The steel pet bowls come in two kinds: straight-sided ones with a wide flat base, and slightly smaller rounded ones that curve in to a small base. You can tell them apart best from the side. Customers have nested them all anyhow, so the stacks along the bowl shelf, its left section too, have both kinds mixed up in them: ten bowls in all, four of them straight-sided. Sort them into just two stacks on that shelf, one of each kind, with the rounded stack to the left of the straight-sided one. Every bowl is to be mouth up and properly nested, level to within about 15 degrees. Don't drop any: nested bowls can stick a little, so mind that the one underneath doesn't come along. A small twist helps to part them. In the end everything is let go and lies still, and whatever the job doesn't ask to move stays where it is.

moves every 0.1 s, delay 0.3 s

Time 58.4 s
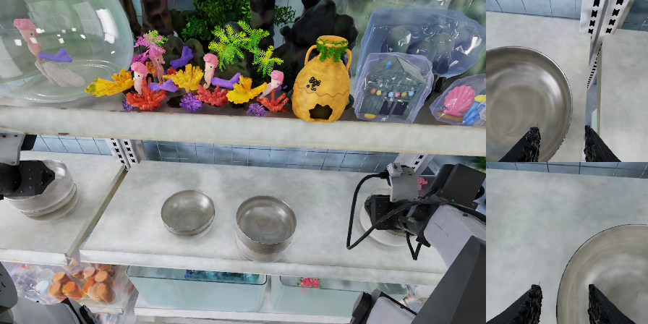C543 R576618340497568573600500504034 L390600342495568573600500507033

L501502498
L501502498
L501502499
hold
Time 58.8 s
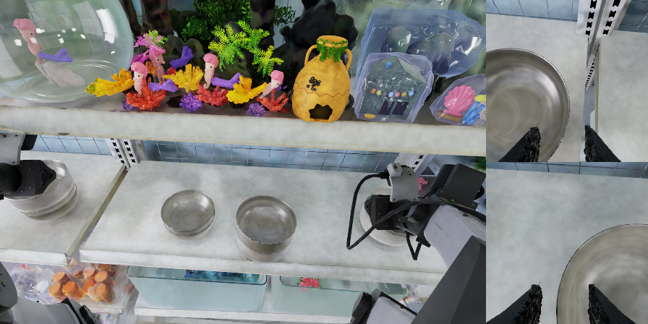C543 R576618340497568573600500504034 L390600342496568574600499506033

hold
hold
hold
R500500500500500500466 L500505509
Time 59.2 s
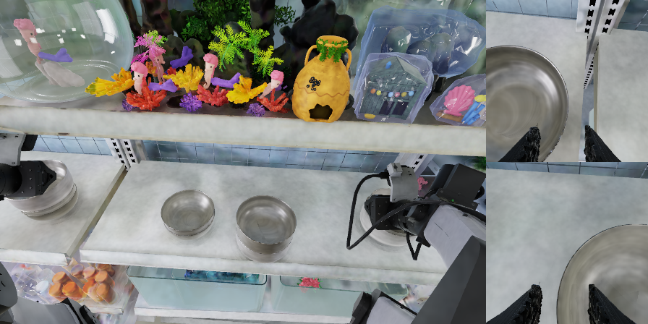C543 R576618340497568573600500504034 L391601342497568573600498506033

R500500500500500501466 L500509519
R500499501500500501488 L499513525
L496511529501498503500
L493508525502497505500
L491509520503497505500
